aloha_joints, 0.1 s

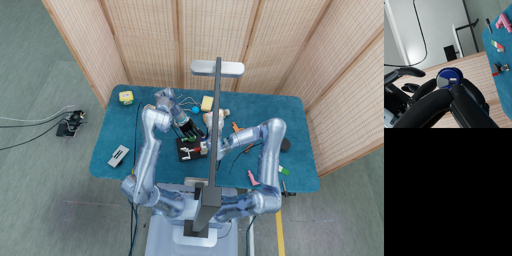R joints 102 -68 56 -114 -114 -101 110, 344 -22 329, -14 50 -85, 99 -1 -17, 42, tips -33 96 116, -52 128 136, -52 87 95, -55 85 65, -70 83 53. L joints -118 -72 50 -60 -42 -69 -28, 343 0 290, -27 -96 -2, 29 -6 -96, 35, tips 22 99 118, 45 123 139, 38 76 82, 48 74 63, 62 70 51. Camera -155 32 1297, 47 2 -88, 8 -100 2
[-2.058, -1.253, 0.875, -1.040, -0.742, -1.213, -0.482, 0.37, 0.022, 0.099, 0.118, 0.045, 0.123, 0.139, 0.038, 0.076, 0.082, 0.048, 0.074, 0.063, 0.062, 0.070, 0.051, 1.785, -1.180, 0.975, -1.997, -1.983, -1.761, 1.913, 0.45, -0.033, 0.096, 0.116, -0.052, 0.128, 0.136, -0.052, 0.087, 0.095, -0.055, 0.085, 0.065, -0.070, 0.083, 0.053]

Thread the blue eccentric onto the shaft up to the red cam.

[-2.058, -1.253, 0.875, -1.040, -0.742, -1.213, -0.482, 0.00, 0.022, 0.098, 0.118, 0.045, 0.123, 0.139, 0.038, 0.076, 0.082, 0.048, 0.074, 0.063, 0.062, 0.070, 0.051, 1.789, -1.190, 0.968, -1.998, -1.989, -1.762, 1.926, 0.51, -0.033, 0.096, 0.115, -0.052, 0.127, 0.136, -0.052, 0.087, 0.095, -0.055, 0.085, 0.065, -0.070, 0.083, 0.053]
